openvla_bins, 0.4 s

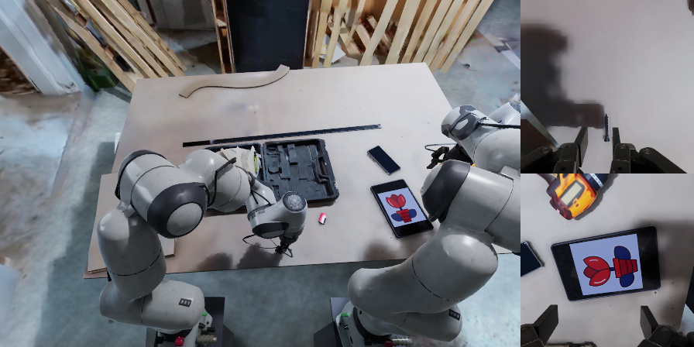R 645 19 1054, -18 56 81, 5 83 -56, 86. L 103 281 1108, 2 56 83, 56 -69 46, 29. Camera 1122, -2 -56 -83

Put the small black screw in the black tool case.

128 128 128 128 128 128 249 128 128 128 128 128 128 87
